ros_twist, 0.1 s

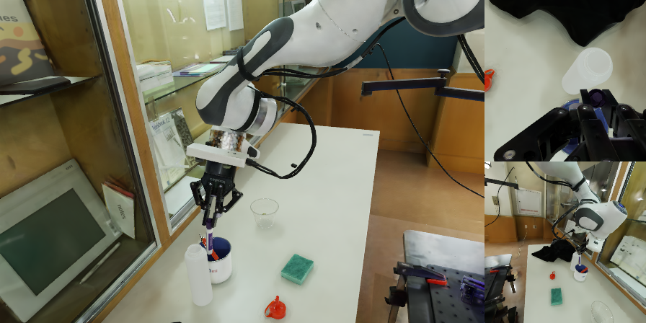R 651 -19 210, 7 52 -85, 99 9 14, 18. Camera 329 512 674, 35 -82 -45, -93 -36 -6

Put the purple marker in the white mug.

twist: {linear: {x: 0.012, y: -0.011, z: -0.109}, angular: {x: 0.00, y: 0.00, z: 0.00}}
gripper: {position: 0.000}
